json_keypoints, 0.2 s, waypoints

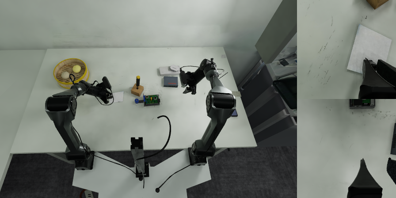R 363 -262 115, 0 34 -94, 100 7 3, 38. L 373 194 38, 25 -49 -83, -90 -44 -1, 16. Camera -189 -16 972, 49 -3 -87, -3 -100 1
{"right": {"points": [362.5, -302.6, 227.3, 334.0, -263.6, 113.7, 391.7, -259.4, 115.4]}, "left": {"points": [343.2, 253.1, 137.7, 357.4, 186.1, 37.5, 389.4, 201.7, 37.9]}}

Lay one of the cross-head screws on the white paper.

{"right": {"points": [362.3, -302.6, 227.3, 334.2, -263.6, 113.6, 391.6, -259.5, 115.4]}, "left": {"points": [343.5, 253.8, 130.4, 364.6, 189.8, 30.6, 382.5, 198.6, 30.7]}}
